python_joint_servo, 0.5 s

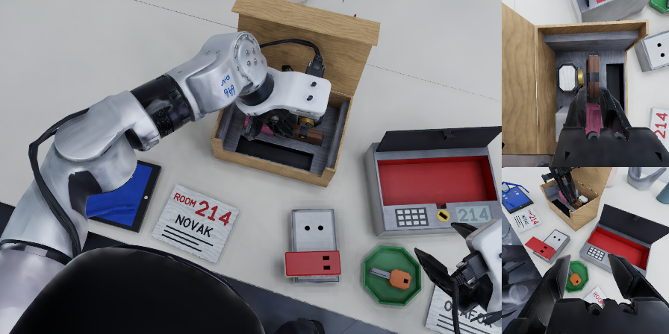R joints -112 -115 130 -13 72 -4 41, 248 -219 128, 49 61 -62, 78 -63 -1, 52. L joints -87 26 -66 44 -25 30 -63, 360 -7 59, 4 -50 -87, -100 -6 -1, 14. Camera 96 -36 669, 29 10 -95, 33 -94 0
right.servo_j([-1.949, -2.003, 2.265, -0.227, 1.253, -0.064, 0.721])
right.gripper.move(0.052)
left.servo_j([-1.519, 0.457, -1.153, 0.765, -0.433, 0.525, -1.091])
left.gripper.move(0.014)

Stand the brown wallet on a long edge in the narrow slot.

left.servo_j([-1.511, 0.465, -1.150, 0.748, -0.434, 0.537, -1.080])
left.gripper.move(0.029)
